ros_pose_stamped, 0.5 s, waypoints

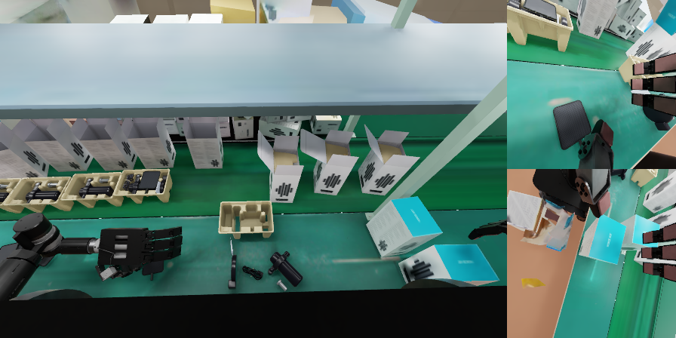R 235 -690 323, 26 85 -46, 77 -47 -44, 100, tips -34 87 164, 25 194 214, 20 220 190, 21 239 159. L 372 342 115, -51 -49 -70, -68 73 -2, 88, tips -26 -96 161, 3 -188 193, -3 -211 168, -2 -230 138. Base. Camera 114 -1 938, 61 -2 -79, -3 -100 1
right_pose: {position: {x: 0.2345, y: -0.6896, z: 0.3228}, orientation: {x: -0.793, y: -0.317, z: -0.326, w: 0.406}}
right_gripper: {position: 0.1001}
right_thumb: {thumb_x: -0.0342, thumb_y: 0.0873, thumb_z: 0.1638}
right_index: {index_x: 0.0251, index_y: 0.1941, index_z: 0.2143}
right_middle: {middle_x: 0.0201, middle_y: 0.2200, middle_z: 0.1899}
right_ring: {ring_x: 0.0210, ring_y: 0.2388, ring_z: 0.1590}
left_pose: {position: {x: 0.3718, y: 0.3415, z: 0.1151}, orientation: {x: 0.333, y: -0.860, z: 0.148, w: 0.356}}
left_gripper: {position: 0.0885}
left_thumb: {thumb_x: -0.0264, thumb_y: -0.0957, thumb_z: 0.1606}
left_index: {index_x: 0.0034, index_y: -0.1881, index_z: 0.1927}
left_middle: {middle_x: -0.0030, middle_y: -0.2114, middle_z: 0.1675}
left_ring: {ring_x: -0.0023, ring_y: -0.2303, ring_z: 0.1380}
base: {forward: 0.0000, left: 0.0000, turn_left: 0.000}

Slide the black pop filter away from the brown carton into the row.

right_pose: {position: {x: 0.2348, y: -0.6886, z: 0.3221}, orientation: {x: -0.793, y: -0.318, z: -0.325, w: 0.406}}
right_gripper: {position: 0.0997}
right_index: {index_x: 0.0248, index_y: 0.1939, index_z: 0.2142}
right_middle: {middle_x: 0.0200, middle_y: 0.2199, middle_z: 0.1899}
right_ring: {ring_x: 0.0207, ring_y: 0.2386, ring_z: 0.1588}
left_pose: {position: {x: 0.3766, y: 0.3694, z: 0.1071}, orientation: {x: 0.320, y: -0.868, z: 0.127, w: 0.357}}
left_gripper: {position: 0.0880}
left_thumb: {thumb_x: -0.0259, thumb_y: -0.0960, thumb_z: 0.1602}
left_index: {index_x: 0.0038, index_y: -0.1885, index_z: 0.1929}
left_ring: {ring_x: -0.0015, ring_y: -0.2309, ring_z: 0.1383}
base: {forward: 0.0000, left: 0.0001, turn_left: -0.001}
